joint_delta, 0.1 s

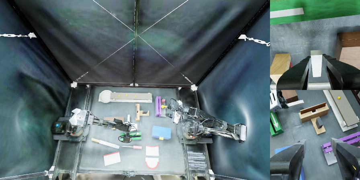R joints -21 -51 42 0 50 0, 88 -223 293, 26 70 -67, 94 -34 1, 39. L joints -4 23 9 19 60 75, 42 41 54, 28 -2 -96, -1 100 -3, 17. Camera -218 -1 1239, 44 -1 -90, 2 -100 2

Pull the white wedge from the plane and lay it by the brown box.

R505510487496495502501 L496517514507487494483
